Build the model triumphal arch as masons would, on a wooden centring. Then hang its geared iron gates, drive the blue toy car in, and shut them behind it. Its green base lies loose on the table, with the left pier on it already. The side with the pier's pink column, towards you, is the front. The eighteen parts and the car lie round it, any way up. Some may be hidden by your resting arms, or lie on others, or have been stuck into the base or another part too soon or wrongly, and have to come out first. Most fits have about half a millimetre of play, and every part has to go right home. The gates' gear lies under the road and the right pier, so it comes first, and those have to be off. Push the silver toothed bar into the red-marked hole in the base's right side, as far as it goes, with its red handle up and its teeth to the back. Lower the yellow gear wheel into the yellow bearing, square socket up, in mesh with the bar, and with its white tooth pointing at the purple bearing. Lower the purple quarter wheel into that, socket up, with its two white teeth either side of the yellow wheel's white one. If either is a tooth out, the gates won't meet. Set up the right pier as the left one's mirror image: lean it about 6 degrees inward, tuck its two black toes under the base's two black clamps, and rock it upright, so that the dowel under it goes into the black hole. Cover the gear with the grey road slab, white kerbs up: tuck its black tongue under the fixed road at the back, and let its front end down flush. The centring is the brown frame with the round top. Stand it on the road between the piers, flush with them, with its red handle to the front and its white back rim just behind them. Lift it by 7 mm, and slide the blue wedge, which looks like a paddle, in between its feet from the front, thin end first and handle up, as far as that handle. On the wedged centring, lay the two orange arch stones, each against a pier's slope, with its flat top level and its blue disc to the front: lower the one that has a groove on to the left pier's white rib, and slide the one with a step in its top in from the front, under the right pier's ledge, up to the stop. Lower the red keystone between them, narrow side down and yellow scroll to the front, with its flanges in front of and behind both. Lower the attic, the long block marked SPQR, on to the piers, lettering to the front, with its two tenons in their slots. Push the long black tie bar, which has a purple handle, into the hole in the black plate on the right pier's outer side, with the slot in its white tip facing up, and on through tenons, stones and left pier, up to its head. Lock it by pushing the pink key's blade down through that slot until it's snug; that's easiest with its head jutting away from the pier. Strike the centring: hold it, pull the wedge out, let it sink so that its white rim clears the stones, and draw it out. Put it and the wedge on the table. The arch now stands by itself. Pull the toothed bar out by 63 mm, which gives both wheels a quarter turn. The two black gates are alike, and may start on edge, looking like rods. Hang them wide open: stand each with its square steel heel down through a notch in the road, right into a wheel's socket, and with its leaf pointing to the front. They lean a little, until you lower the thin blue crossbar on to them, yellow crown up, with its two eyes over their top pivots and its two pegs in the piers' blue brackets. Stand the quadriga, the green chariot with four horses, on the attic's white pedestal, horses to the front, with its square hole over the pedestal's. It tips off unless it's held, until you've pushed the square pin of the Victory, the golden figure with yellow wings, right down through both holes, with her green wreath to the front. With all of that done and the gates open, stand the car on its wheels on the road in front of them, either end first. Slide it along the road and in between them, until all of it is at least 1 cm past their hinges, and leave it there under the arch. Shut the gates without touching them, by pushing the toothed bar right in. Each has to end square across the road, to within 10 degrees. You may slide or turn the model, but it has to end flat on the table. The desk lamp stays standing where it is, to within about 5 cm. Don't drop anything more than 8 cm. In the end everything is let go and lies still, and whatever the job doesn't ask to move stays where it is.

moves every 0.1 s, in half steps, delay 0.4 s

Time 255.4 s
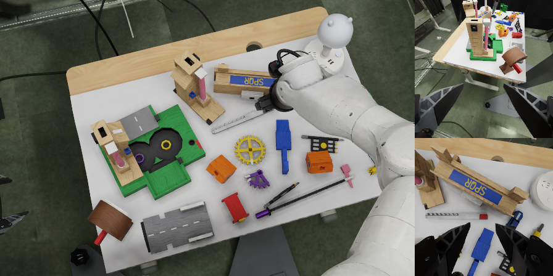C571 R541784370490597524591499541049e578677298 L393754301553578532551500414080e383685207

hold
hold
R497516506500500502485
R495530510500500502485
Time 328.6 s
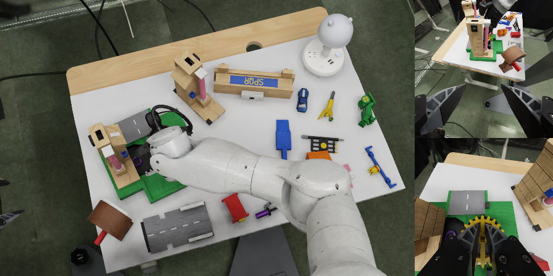C571 R466790348478587544589500545007e546704292 L391754301555578531550500413069e382685209

R500510500e495510489
R498506498e497510492
R499506494
R498502496
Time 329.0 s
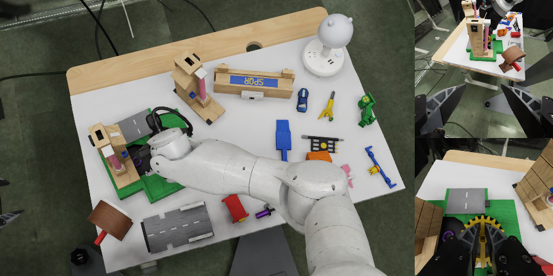C571 R466792347478587544589500545007e545705291 L391754301555578531550500413069e382685209

hold
hold
R500506500498500500493
R500514500
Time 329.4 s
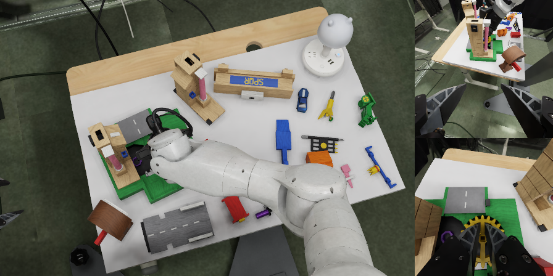C571 R466793347478587544589499545007e545706290 L391754301555578531550500413069e382685209

R500516500498500500493
R498514500498498498493
R498508500
R498506500
R498508500
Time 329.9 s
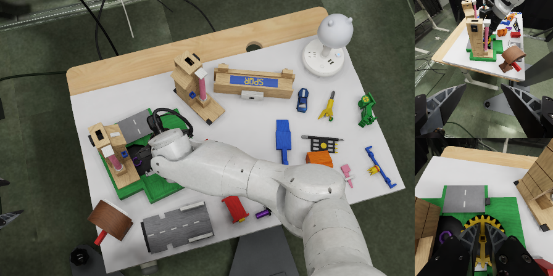C571 R466795347478588543589500545007e544706290 L391754301555578531550500413069e382685209

R500510500
R500512498
R498508498
R498504498
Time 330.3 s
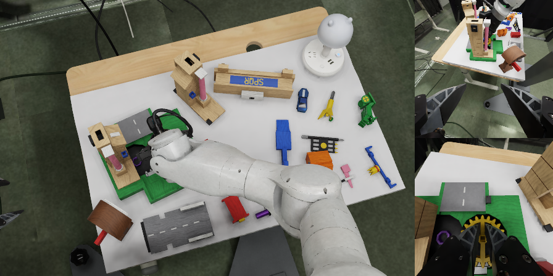C571 R466797347479588542589500545008e543706290 L391754301555578531550500413069e382685209

hold
hold
hold
hold
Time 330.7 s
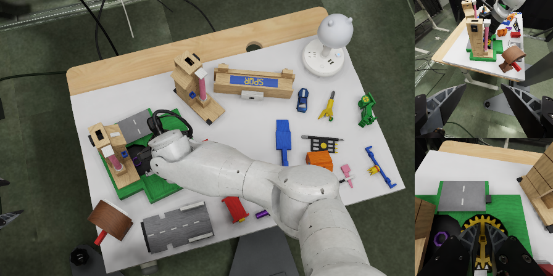C571 R466798348479588543589500545007e542706290 L391754301555578531550500413069e382685209

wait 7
R500504498500500500514
R500504498500500500513
R500502498500500500509
hold
hold
hold
hold
hold
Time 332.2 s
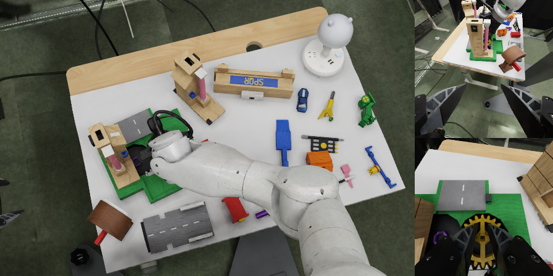C571 R466799347479588543589500545019e543706289 L391754301555578531550500413069e382685209

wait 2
R503486492
R507470487
R522452478498494498500
R535440471497490494500
R548450478495480489507
R555466487493472485507
R563472494496470482509
R559470496496468482506
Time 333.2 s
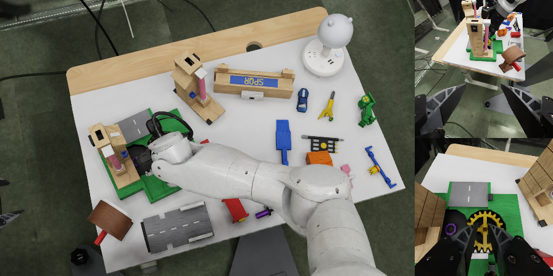C571 R467791343478589541588499548019e548705290 L391754301555578531550500413069e382685209

R557474495494466481508
R557474497496468482505
R557476497496468484508
R557478495494468483506e527438531
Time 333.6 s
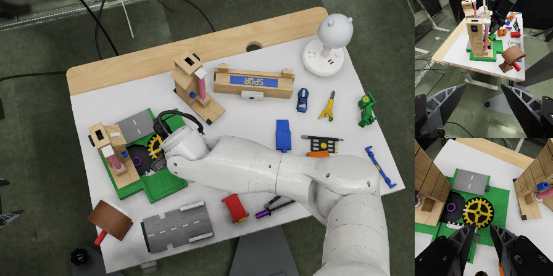C571 R477785338480593532575493566029e558700293 L391754301555578531550500413069e382685209

R558480498496468482508e521432532
R556476505498468482505
R554480503496468482508
R555486497496468482506
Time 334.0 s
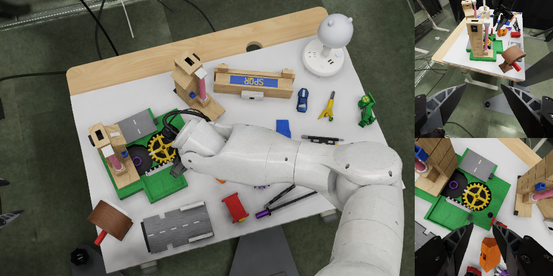C571 R488781333486597520553490584039e565690297 L391754301555578531550500413069e382685209

R553490497496468484500e497430528
R553492497496468484500e489426529
R549488509498468482500
R542490504498466484500
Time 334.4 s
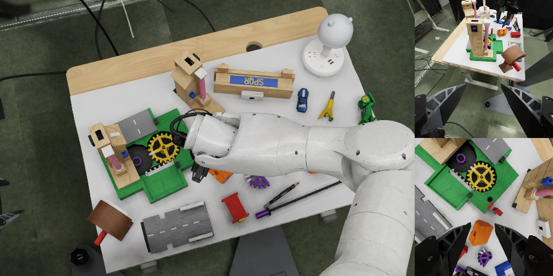C571 R498779331493599514532489594048e568680302 L391754301555578531550500413069e382685209

R545500496496466484500
R545504494494466483500e468450519
R543504496496468484500e462454519
R536500503499472486500
